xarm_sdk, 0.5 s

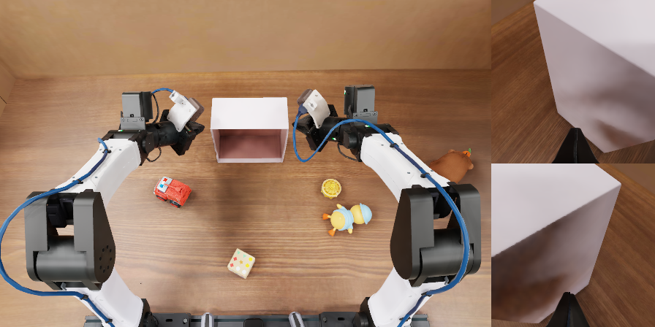R 467 -115 142, 48 65 -59, 80 -61 -1, 0. L 463 134 139, 49 -64 -59, -77 -63 4, 0. Camera 29 6 850, 43 1 -91, -1 -100 -2
right.set_servo_cartesian([466.6, -115.4, 141.9, -178.7, -53.9, 51.6])
right.set_gripper_position(0)
left.set_servo_cartesian([463.0, 134.4, 139.2, 176.5, -53.5, -48.0])
left.set_gripper_position(0)

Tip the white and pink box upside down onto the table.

right.set_servo_cartesian([467.1, -114.9, 146.1, -179.9, -54.4, 52.5])
left.set_servo_cartesian([465.3, 134.0, 146.4, 178.1, -54.3, -49.4])
